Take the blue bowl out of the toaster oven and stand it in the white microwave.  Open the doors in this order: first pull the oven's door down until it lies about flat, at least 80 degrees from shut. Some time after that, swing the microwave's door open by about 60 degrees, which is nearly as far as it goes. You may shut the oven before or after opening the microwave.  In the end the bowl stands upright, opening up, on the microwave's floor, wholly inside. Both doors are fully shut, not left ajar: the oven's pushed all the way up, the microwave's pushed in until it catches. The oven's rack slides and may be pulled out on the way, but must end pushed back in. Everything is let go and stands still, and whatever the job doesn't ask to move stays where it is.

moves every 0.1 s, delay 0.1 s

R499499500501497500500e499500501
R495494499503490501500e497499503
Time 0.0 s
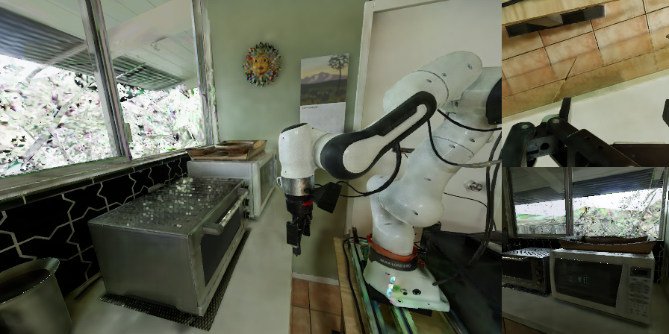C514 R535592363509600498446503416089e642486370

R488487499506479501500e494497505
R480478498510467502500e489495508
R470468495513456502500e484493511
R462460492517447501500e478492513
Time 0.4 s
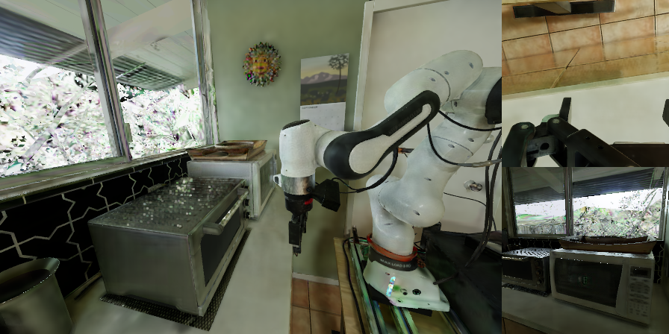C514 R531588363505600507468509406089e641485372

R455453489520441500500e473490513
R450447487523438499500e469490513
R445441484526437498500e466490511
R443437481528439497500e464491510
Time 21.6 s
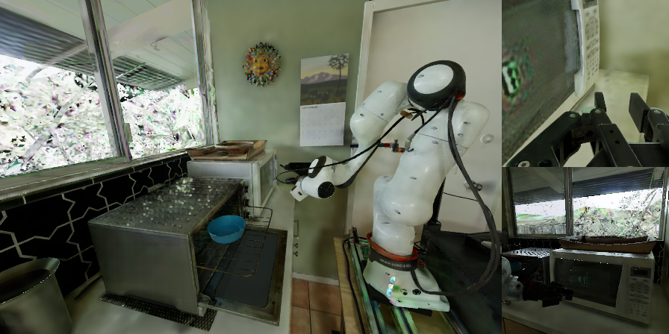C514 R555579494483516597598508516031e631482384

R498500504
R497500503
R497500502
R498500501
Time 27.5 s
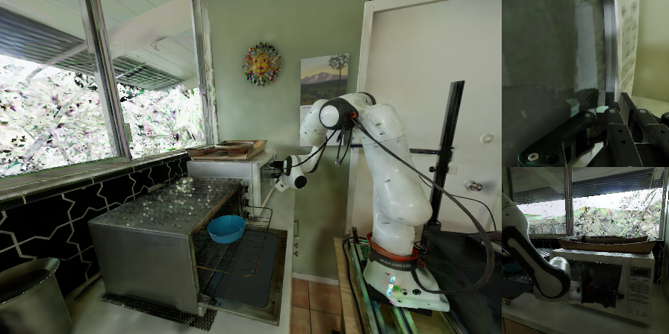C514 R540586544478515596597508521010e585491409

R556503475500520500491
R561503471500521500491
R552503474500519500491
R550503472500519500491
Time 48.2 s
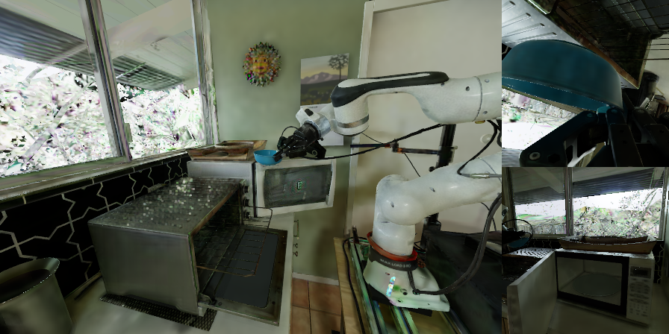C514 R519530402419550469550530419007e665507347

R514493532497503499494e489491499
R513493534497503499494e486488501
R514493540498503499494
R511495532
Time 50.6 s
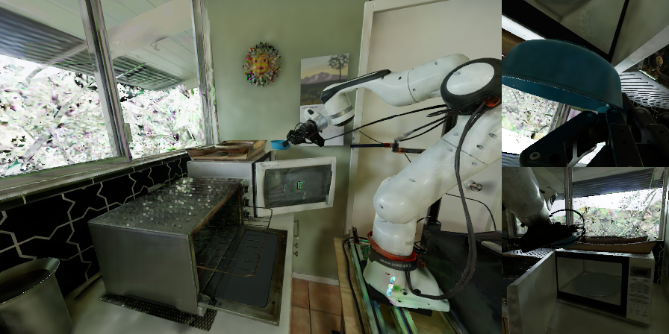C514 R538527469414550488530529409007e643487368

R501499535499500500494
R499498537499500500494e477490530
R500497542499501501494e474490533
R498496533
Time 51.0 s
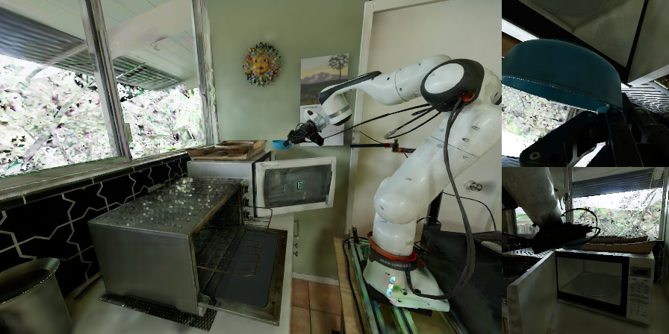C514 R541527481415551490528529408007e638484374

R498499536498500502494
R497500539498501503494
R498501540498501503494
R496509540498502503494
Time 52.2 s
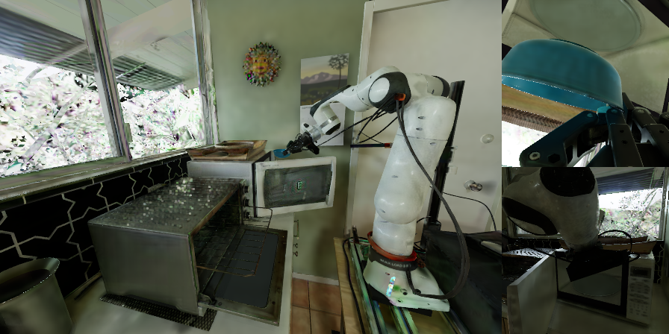C514 R545546506415552495523527407007e620481395

R488534498500503504494
R488535498500503503494
R487537498500503503494
R487541498500503504494
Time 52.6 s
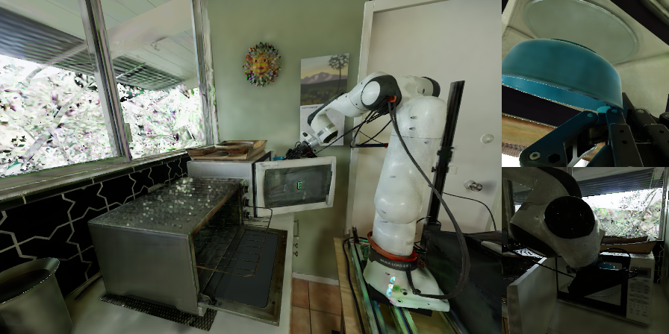C514 R543559506415552496521527406007e616482398

R488533498500503503494
R485536499500503503494
R481536499500504503494
R479535499500504503494
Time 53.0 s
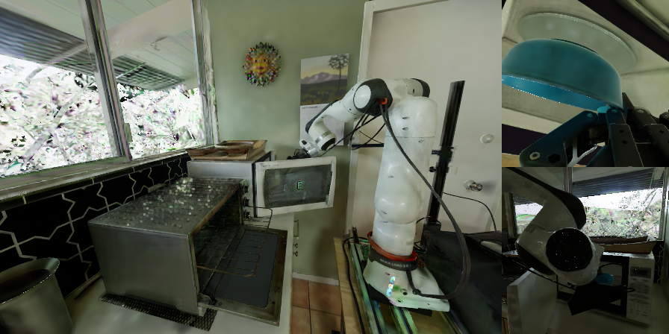C514 R542569506414551496520528406007e612483401

R472537499500504502494
R465536499500504501494
R465529500500504501494
R459525500500504501494
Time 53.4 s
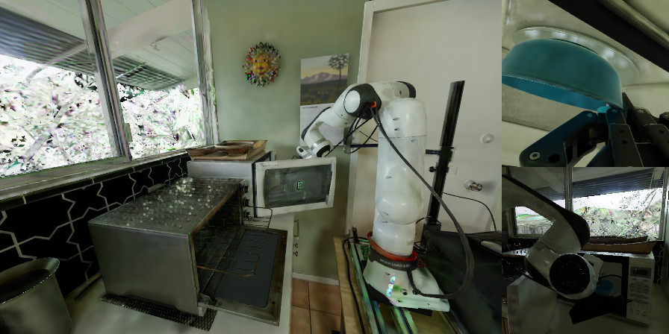C514 R534581506414551499518528406007e605485406

R455520500500504501494
R453515502500504501494
R449512503500503501494
R447511505500503501494
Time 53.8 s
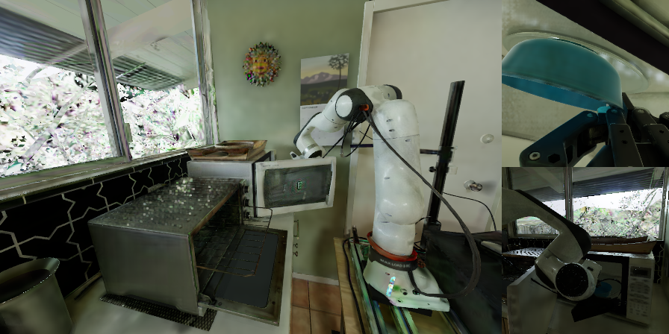C514 R523587506414550500516527405007e598487409

R446511506500504501494
R446511506500504500494
R448511506500504500494
R453509505500504500494
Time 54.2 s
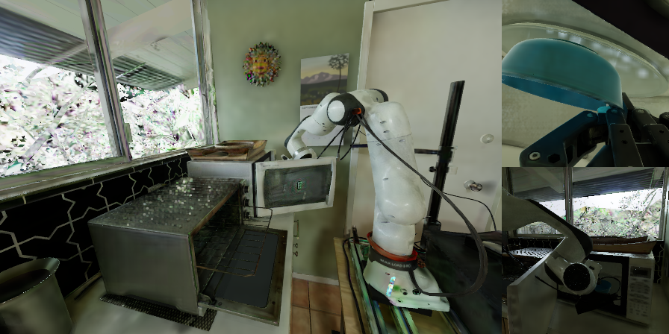C514 R509590506413550501515528405007e591490411

R460507505500504501494
R472503505499504501494
R477503504499504501494
R480503504499504501494
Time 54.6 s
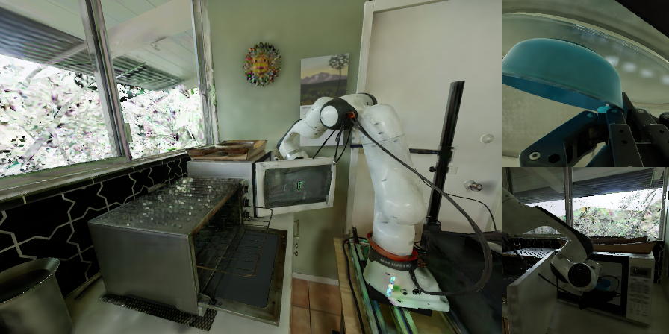C514 R501593507413550501515528405007e586492412

R480504503499504501494
R481504502499504500494
R483505501500503500494
R486505501500503500494
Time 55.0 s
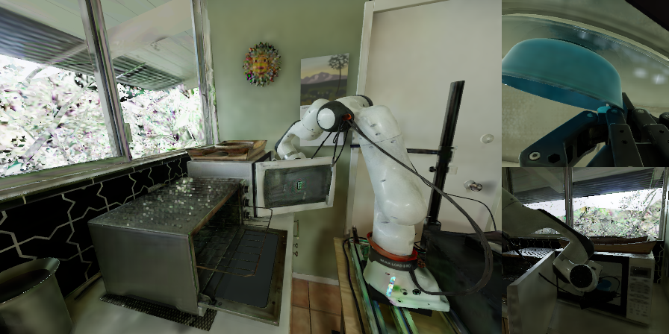C514 R498595508413550502514528405007e583494413

R488505501499503501494
R490505501500503501494
R491505501500503501494
R491503500
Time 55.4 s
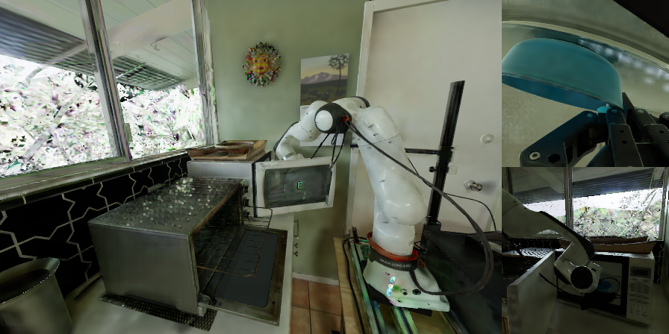C514 R497597508414550502514528405007e582495414

R491503500
R491503500
R491503500
R491503499
R491503499
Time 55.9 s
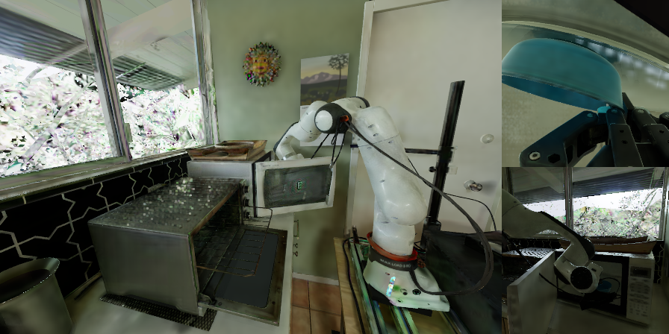C514 R497597508413550502513528405007e582495414

R492503499
R494503499
R496503498
R498502498
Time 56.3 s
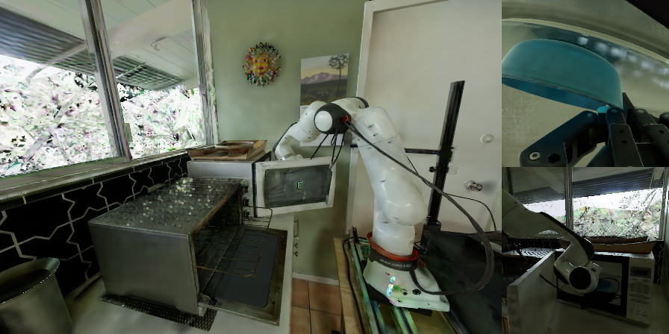C514 R495597508413549504511528405007e581495414

R499502498
R499502498
R499502498499500500529
R499502498499500500529
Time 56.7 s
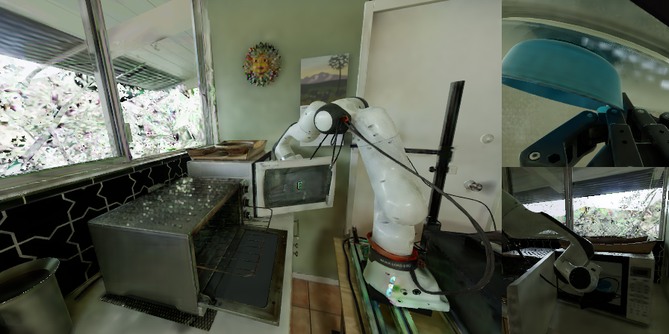C514 R495597508413549504511528405007e581495414

R499502498499500500528
R501499500500500500518
R502495503500501500509
R503492503
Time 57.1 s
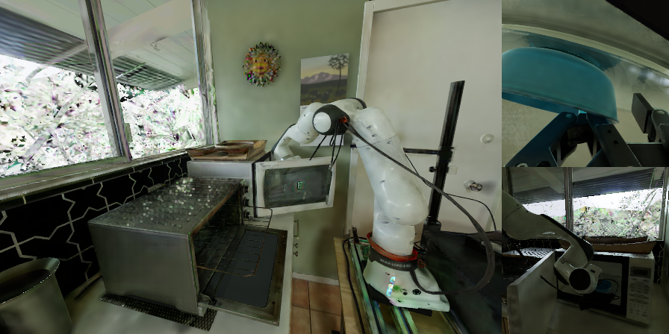C514 R494599507414550503512527405036e580496414

R503493502
R504494501
R504495500
R503495499
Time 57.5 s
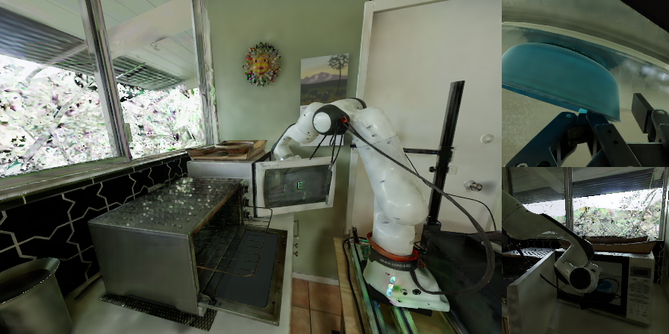C514 R494599509414550504512528405036e580496414

R502496498
R502497497
R513490496
R525483495
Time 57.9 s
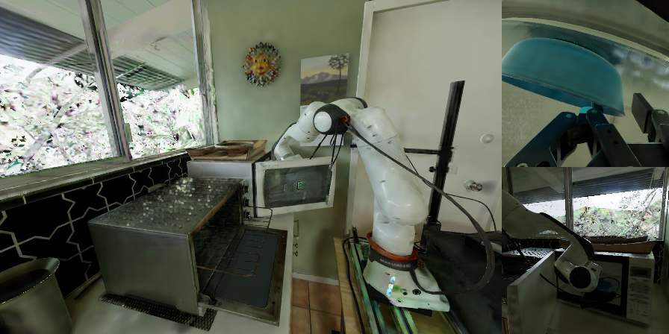C514 R495597509413550505511528405036e581495413

R537478495
R545476495500498499500
R540479493
R541483492499497499500
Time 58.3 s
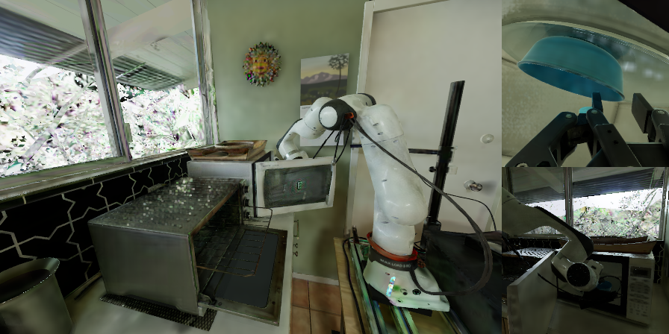C514 R504592511414550507509529405036e586492412

R542486491499496498500
R545488492498495497500
R534491492498496498500
R535491493498496498500
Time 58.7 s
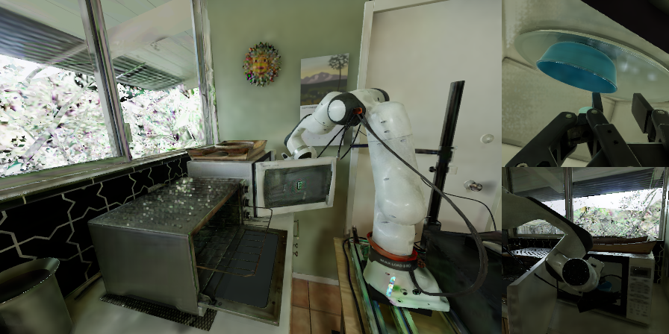C514 R516587512415552507511529405036e593488410

R536491493499496498500
R542490493499496497500
R533491493499496498500
R537482492497498497500
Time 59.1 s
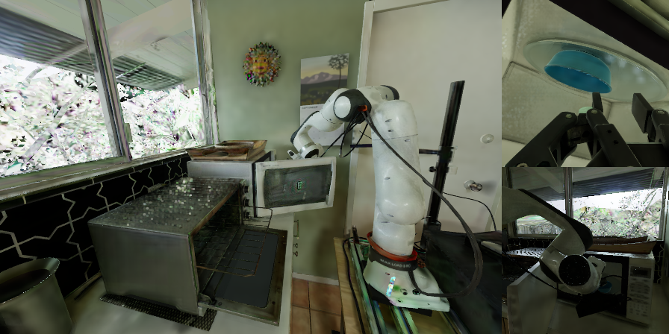C514 R529584513416555506512529405036e600486408

R541475492496499495500
R540461490493502492490
R537448488491505490490
R528435486490509488484
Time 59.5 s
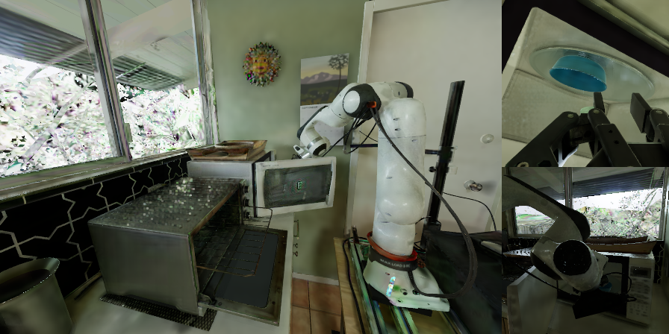C514 R540576512421561505512523403026e609484402

R521427485489512486492
R516424485489514485485
R513423487488514484491
R514426489488515484483
